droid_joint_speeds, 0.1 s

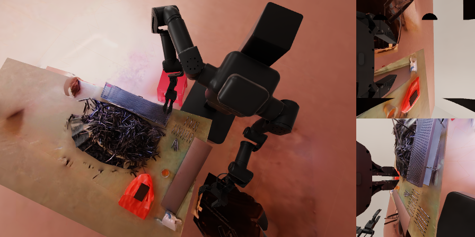R joints -76 -133 154 -143 149 6 25, 174 -318 177, 77 11 -63, -24 96 -13, 12. L joints -8 10 0 -103 6 47 -11, 599 212 154, 82 -17 -54, -18 -98 3, 108. Camera 341 -132 1186, -16 -8 -98, -47 88 0

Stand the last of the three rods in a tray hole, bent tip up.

done
